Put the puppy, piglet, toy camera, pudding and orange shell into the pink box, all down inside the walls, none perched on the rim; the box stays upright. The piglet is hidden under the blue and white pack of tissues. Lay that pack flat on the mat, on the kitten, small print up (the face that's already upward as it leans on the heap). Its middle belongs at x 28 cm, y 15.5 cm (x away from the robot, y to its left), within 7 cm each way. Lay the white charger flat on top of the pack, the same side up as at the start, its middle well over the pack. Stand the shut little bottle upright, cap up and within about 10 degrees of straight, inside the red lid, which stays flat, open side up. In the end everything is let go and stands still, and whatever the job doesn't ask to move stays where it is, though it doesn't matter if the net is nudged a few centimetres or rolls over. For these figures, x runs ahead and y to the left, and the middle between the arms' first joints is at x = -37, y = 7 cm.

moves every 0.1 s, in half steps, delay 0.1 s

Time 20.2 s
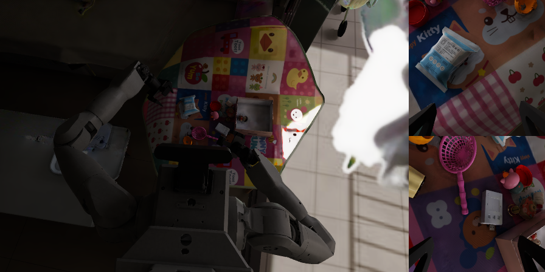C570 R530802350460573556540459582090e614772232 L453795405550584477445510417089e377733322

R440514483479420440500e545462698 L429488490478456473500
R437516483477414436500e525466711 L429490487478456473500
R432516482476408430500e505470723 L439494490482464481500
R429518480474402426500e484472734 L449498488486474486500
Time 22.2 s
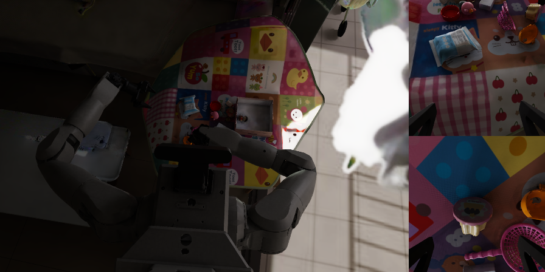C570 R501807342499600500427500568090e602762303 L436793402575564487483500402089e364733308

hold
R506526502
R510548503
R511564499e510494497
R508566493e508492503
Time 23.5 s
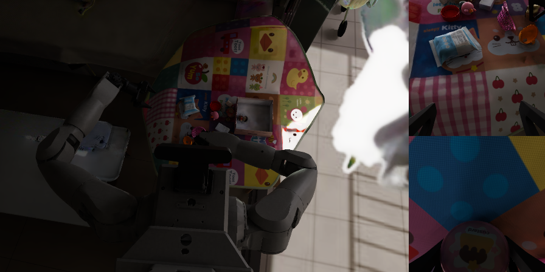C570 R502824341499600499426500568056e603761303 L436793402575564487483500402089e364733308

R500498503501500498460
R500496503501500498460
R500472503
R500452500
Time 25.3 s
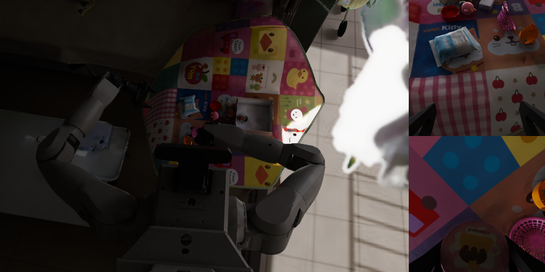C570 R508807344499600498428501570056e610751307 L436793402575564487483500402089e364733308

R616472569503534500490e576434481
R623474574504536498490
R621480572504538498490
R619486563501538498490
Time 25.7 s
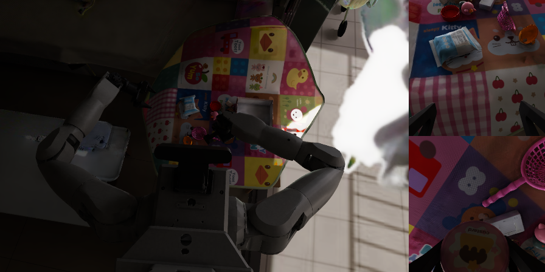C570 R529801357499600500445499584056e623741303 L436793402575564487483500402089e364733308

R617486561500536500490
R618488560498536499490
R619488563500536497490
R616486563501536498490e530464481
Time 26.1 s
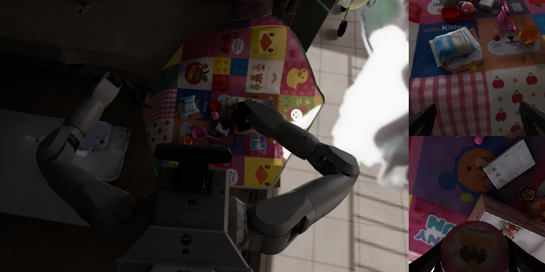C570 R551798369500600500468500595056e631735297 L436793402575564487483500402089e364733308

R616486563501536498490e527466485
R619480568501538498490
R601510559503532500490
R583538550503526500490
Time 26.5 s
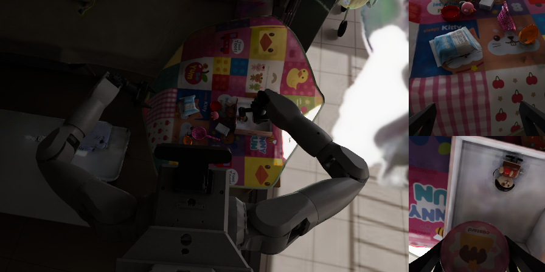C570 R573797381500600500492500600056e635731294 L436793402575564487483500402089e364733308

R546572526500514500490
R516598502
R491598493
R485586493
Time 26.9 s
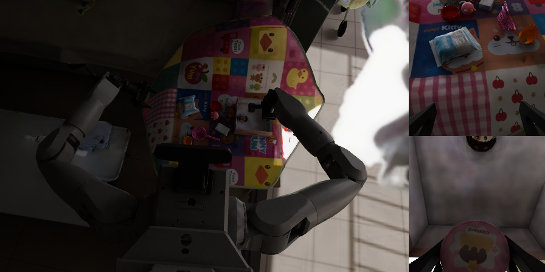C570 R584810387501600501503499600056e634734293 L437793402575564487483500402089e364733308

R491560498
R496542502
R498520503500500500514
R499504504502500501513
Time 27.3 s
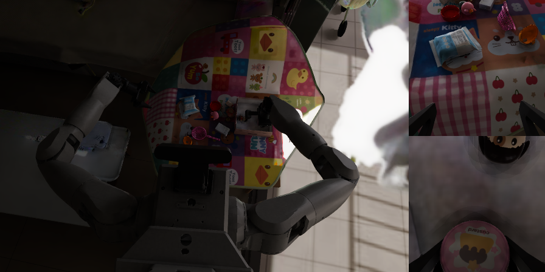C570 R583823385501600499502501600056e631739293 L437793402575564487483500402089e364733308

R496496505502500501512
R496496505
R498496503
R498496503
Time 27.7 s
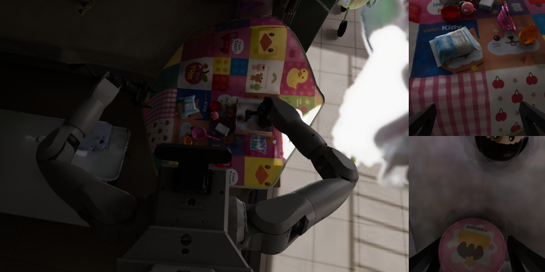C570 R583823386501600500502500600067e631739293 L437793402575564487483500402089e364733308

R499498504
R500498503
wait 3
R500468500
R500438500
R481398498500498500500
R477378497503498500500
R434412481503484500495
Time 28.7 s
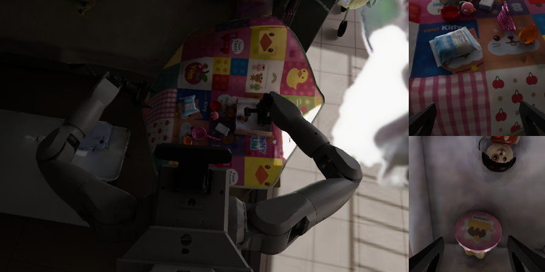C570 R579811384499600498501502600067e633736294 L437793402575564487483500402089e364733308

R399458467503474500495
R378496455501472498492
R360518441497470500495
R364514449499472502492
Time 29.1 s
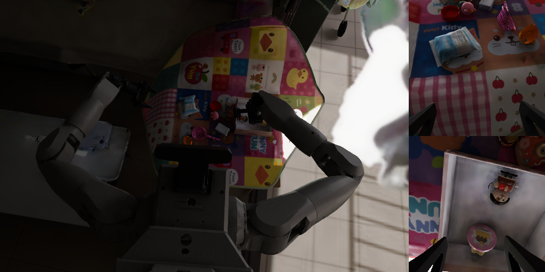C570 R562802379500600501486500599059e632734297 L437793402575564487483500402089e364733308

R369510456499474502495
R371510454500474500493
R367508456502472501500
R365508452500472500493
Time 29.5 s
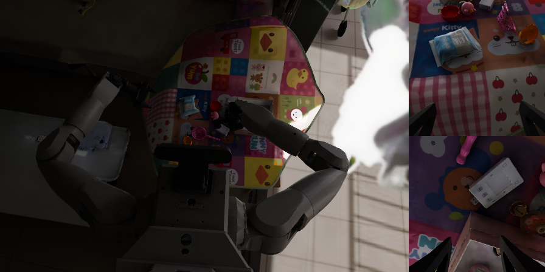C570 R537805369500600500468500595050e623740304 L437793402575564487483500402089e364733308

R368508455500474500495
R367506456502472501492
R367506456502472501495
R368508455499472502493
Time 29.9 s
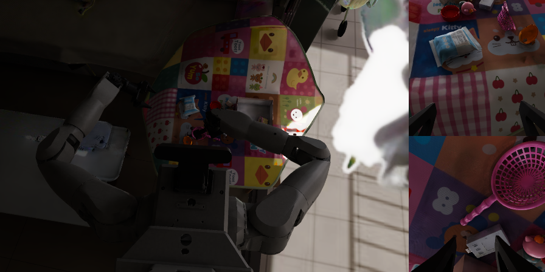C570 R512807360500600500451500587040e609746313 L437793402575564487483500402089e364733308

R368508455499474502500
R390506465502478501495
R412504469502482501500e434500539
R453500486500490500500e463492527
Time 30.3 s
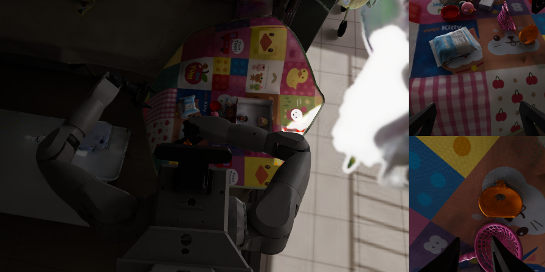C570 R488809351499600500437500578033e594750321 L437793402575564487483500402089e364733308

R488496503
R503496510
R505500507
R505502504
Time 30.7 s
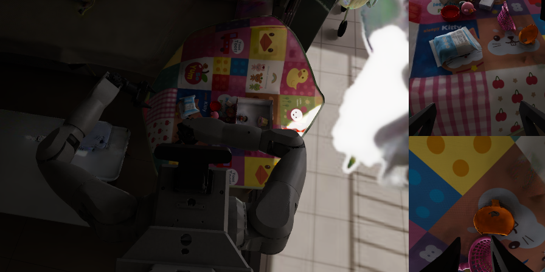C570 R484809349499600499434500575032e590749324 L437793402575564487483500402089e364733308

R506500502
R504500501
hold
hold
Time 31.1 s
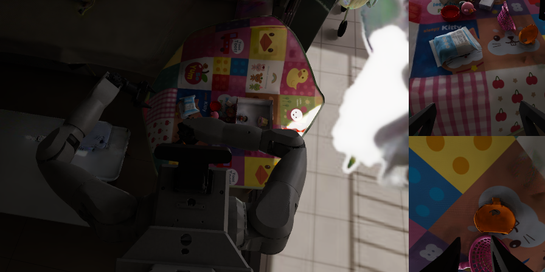C570 R485809349499600499435500576032e590749324 L437793402575564487483500402089e364733308

hold
R503522500500506500500
R506546499500512500500
R506560499500510500500
R504564488
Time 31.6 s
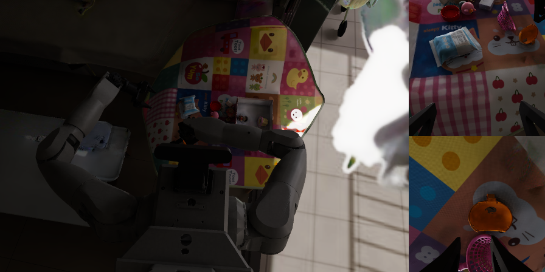C570 R485813352499600501438498579032e590751323 L437793402575564487483500402089e364733308

R501550488
R498534493
R497522498
R497516498
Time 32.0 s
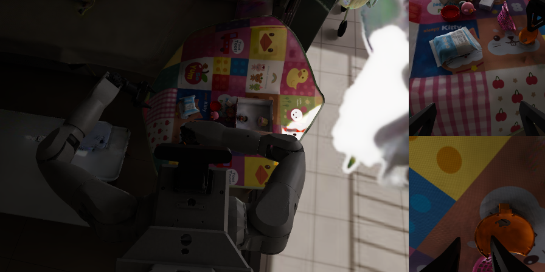C570 R487821351500600500440500580032e590754320 L437793402575564487483500402089e364733308

R495508496500500500468
R494504495500500500468
R495502496500500500483
R495502496
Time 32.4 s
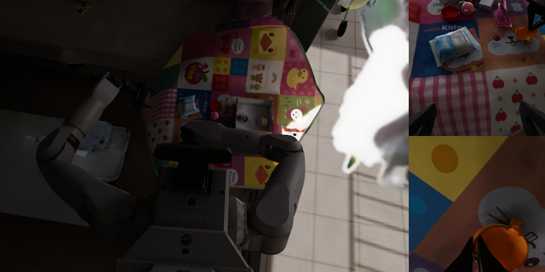C570 R486822351500600500440500580005e589755319 L437793402575564487483500402089e364733308

R497502495
R498502496
R498478496
R498454496
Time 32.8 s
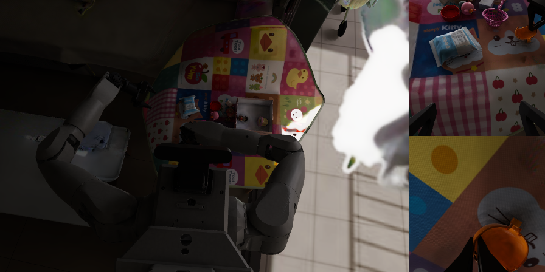C570 R486822351500600500440500580005e589754320 L437793402575564487483500402089e364733308

R498430499
R498418509
R500444513
R503478510
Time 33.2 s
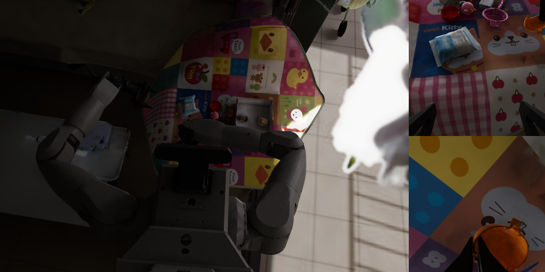C570 R485811349500600500439500579005e590751322 L437793402575564487483500402089e364733308

R505498504
R505504497
R504502498
hold
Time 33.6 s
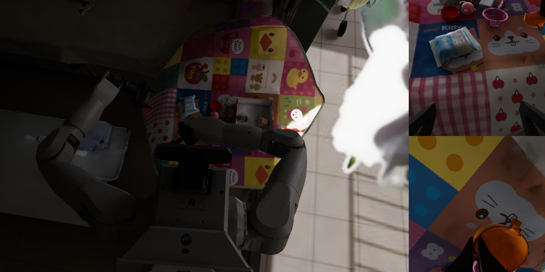C570 R485809351499600501439499579005e590749324 L437793402575564487483500402089e364733308

hold
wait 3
R509468507
R519434512
R544408532500498500496
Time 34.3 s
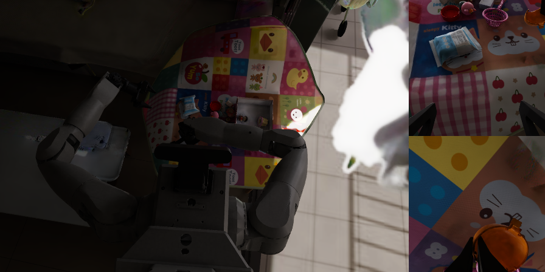C570 R487807349501600499439501579005e592748324 L437793402575564487483500402089e364733308

R559394561
R586422575504494501496e571414513
R602454578503490500496e578418501
R617470581502488497496
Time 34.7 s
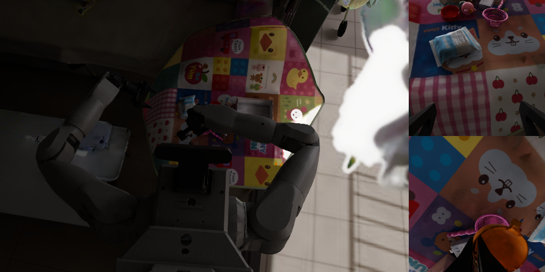C570 R498791358499600499436500577005e601737326 L437793402575564487483500402089e364733308

R617476587504490498496
R613482583503492500496
R609484578500490500496e554452479
R609482581503490500496e549450483
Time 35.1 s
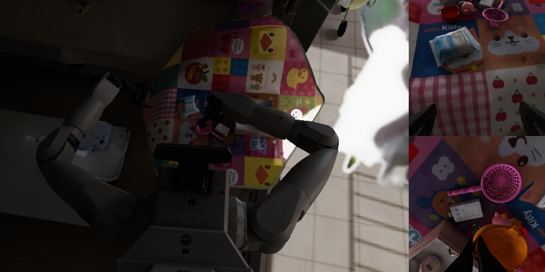C570 R519788373499600499430501571005e614728322 L437793402575564487483500402089e364733308

R612472588506492499496
R611476585503492500496
R609480581501490498496
R608486580501490498496
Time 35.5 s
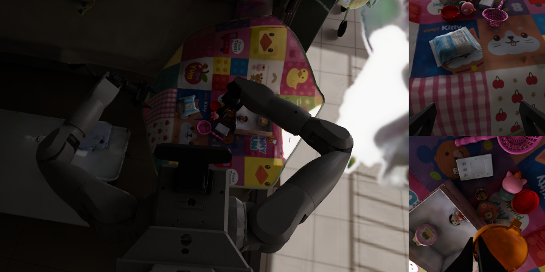C570 R540785388500600499424501565005e622720318 L437793402575564487483500402089e364733308

R605488580502490501496
R585522564502494501496
R563554547503496500496
R530580523
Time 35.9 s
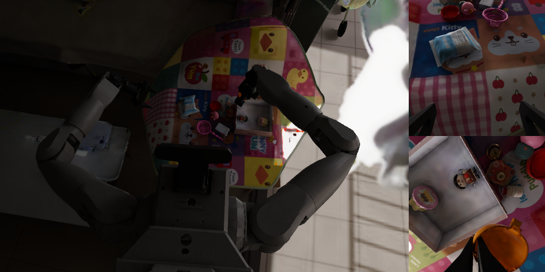C570 R560786403499600501421499561005e624718317 L437793402575564487483500402089e364733308

R506604499
R491610493
R489604494
R493592499
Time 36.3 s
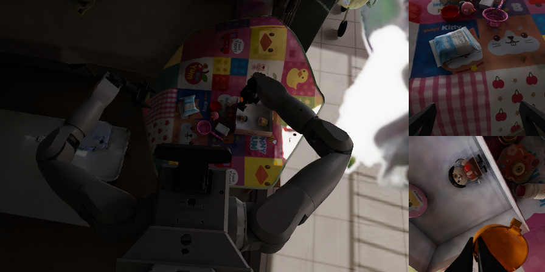C570 R562805404500600501420499561005e622724317 L437793402575564487483500402089e364733308

R496584499
R496562499
R494544498
R494520501500498500514e487520500
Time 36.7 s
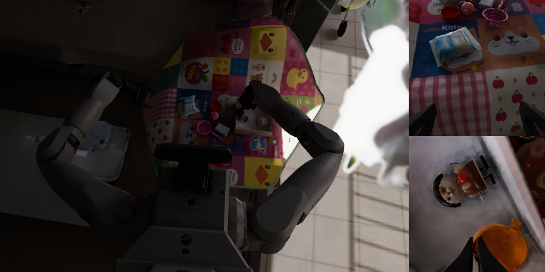C570 R562820404500600500421500561005e618730317 L437793402575564487483500402089e364733308

R495506503500498500513e493514499
R496500502499500502511
R496500502
hold
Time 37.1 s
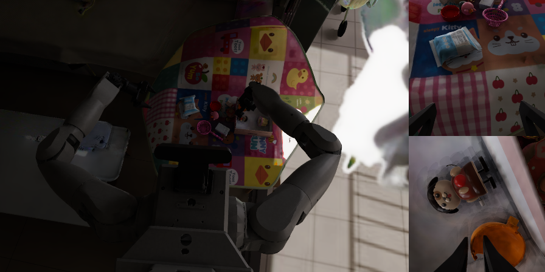C570 R562821404500600500420500561016e617732317 L437793402575564487483500402089e364733308

R496498502
R496498502
hold
hold
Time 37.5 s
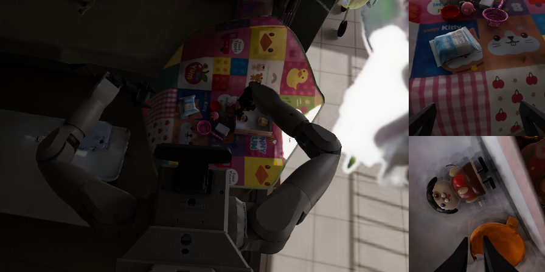C570 R562821404500600500420500560016e617732317 L437793402575564487483500402089e364733308

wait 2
R500468500
R500434500
R485404490502506501500
R480384490503512502500
R474420482502532507509
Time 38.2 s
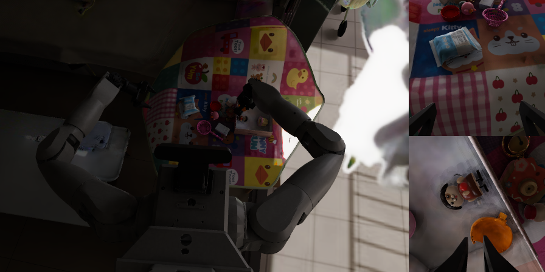C570 R559810402500600498421501562016e619729316 L437793402575564487483500402089e364733308

R470464474500550510509
R464498462497558513512e509530472
R461518446494558513508e509540466
R455530437493558512511
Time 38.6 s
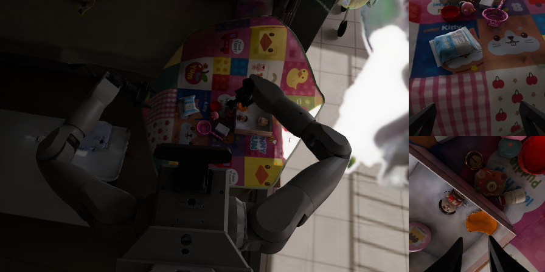C570 R552799399492600502448494585029e622729313 L437793402575564487483500402089e364733308

R452524445494558511507
R450522448496558512511
R450518450497558513508
R455524447496558512511
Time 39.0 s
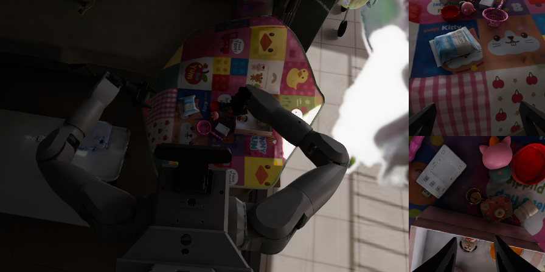C570 R542803389484599504488494599042e623736307 L437793402575564487483500402089e364733308

R458534444493556512508
R458538447494552518511
R472530461496530512508e516486492
R484520472496518502500
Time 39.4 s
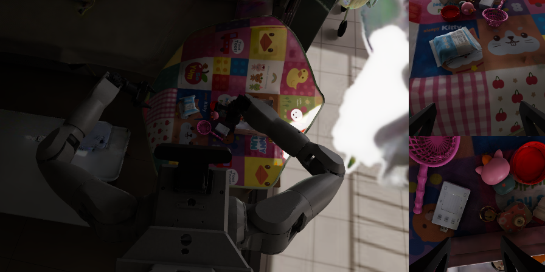C570 R535807382477597510523496597055e623744301 L437793402575564487483500402089e364733308

R482508478497534500500e534342586
R484490500503548502500e529354579
R489498494500558503500e525380563
R500508484497552500500e520404546
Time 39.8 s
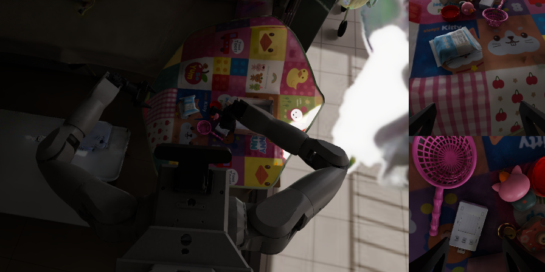C570 R527809379472596510530499595057e624737305 L437793402575564487483500402089e364733308

R510514480495542496500e515428532
R520510485495530493500e511448521
R518498496499518494500e509466512
R510486510502506497500
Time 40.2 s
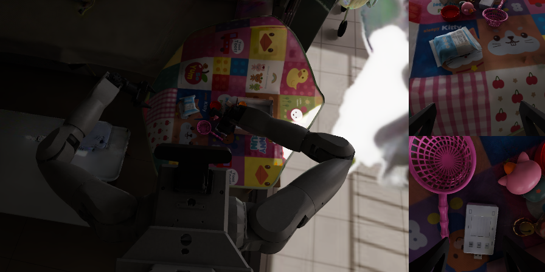C570 R527813374475596511548502588057e626728310 L437793402575564487483500402089e364733308

R504488511
R502496504
hold
hold
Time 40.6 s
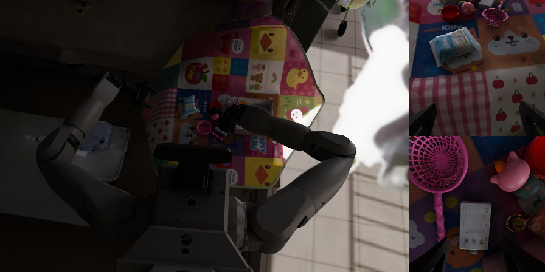C570 R528811376476596513549500587057e626727310 L437793402575564487483500402089e364733308

R495520503500504500510
R487542507500508500510
R486558504500506500506
R475560496
R485548496
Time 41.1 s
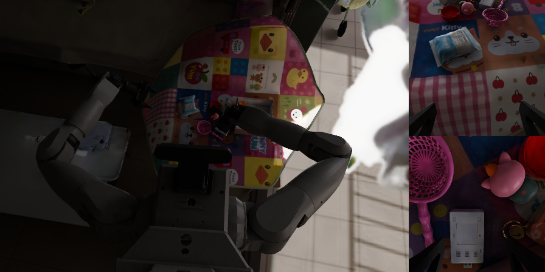C570 R527817378477596516553499585066e624730311 L437793402575564487483500402089e364733308

R490532503
R493520502
R494514501
R496508499500500500460
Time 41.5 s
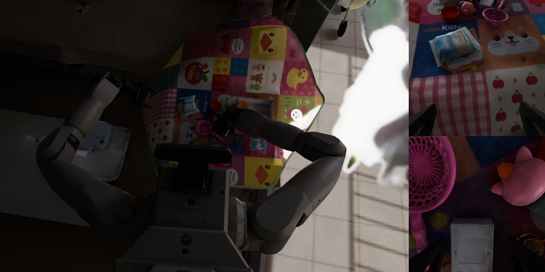C570 R525823378477596515553500585066e621733312 L437793402575564487483500402089e364733308

R498506499500500500460
R498504499500500500460
R500504500500500500460
R500504500500500500460
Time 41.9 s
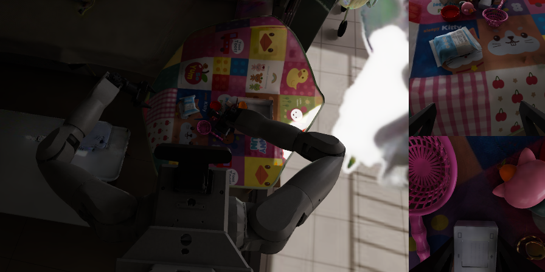C570 R525824378476596515552500585044e621733312 L437793402575564487483500402089e364733308

R498504499500500500460
R501480498
R498454499
R500430500
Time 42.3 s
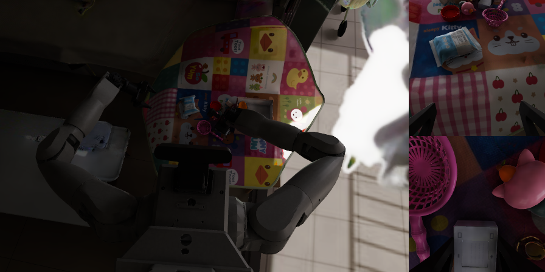C570 R524823377476596514552500585044e621732312 L437793402575564487483500402089e364733308

R502414507
R506440512
R504466514
R503494502
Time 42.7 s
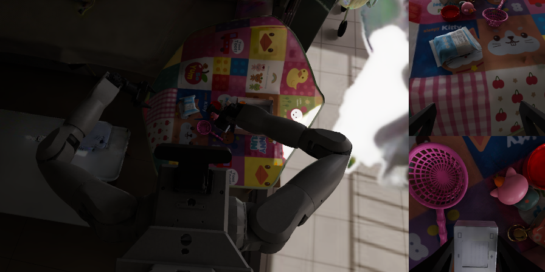C570 R523810378475596515552500585044e624727313 L437793402575564487483500402089e364733308

R503504492
R502500497
hold
hold
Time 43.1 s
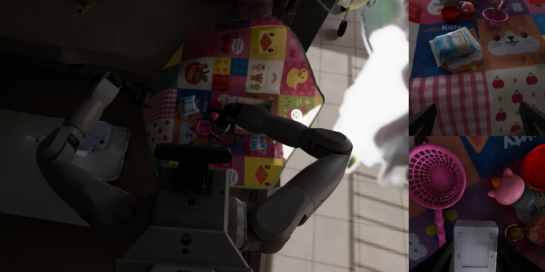C570 R524810378476596515552500585044e623725314 L437793402575564487483500402089e364733308

R480474515
R459450529
R422438563
R387436592506496502490
R373464594504496501490
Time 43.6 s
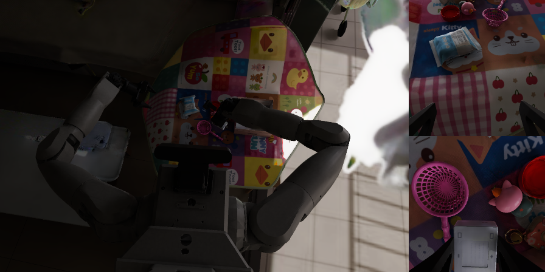C570 R517805383477596513553501585044e618720322 L437793402575564487483500402089e364733308

R370488584e375492588
R366504583e365504577
R361508587e354508573
R354508592e343512564
